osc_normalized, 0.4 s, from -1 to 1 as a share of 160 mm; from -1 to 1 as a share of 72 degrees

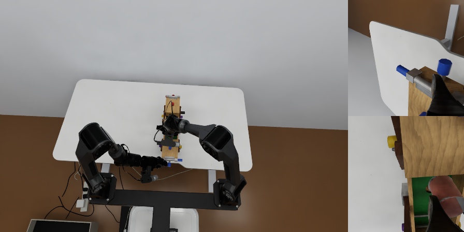R 288 -15 175, 17 -2 -98, 9 100 0, 30. L 114 17 171, 13 -70 -70, 0 70 -71, 29. Camera -146 -27 1200, 47 0 -89, 5 -100 2

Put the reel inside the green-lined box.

[0.033, -0.004, -0.201, 0.000, 0.000, 0.000, 1.00, 0.000, 0.000, 0.000, 0.000, 0.000, 0.000, 0.41]
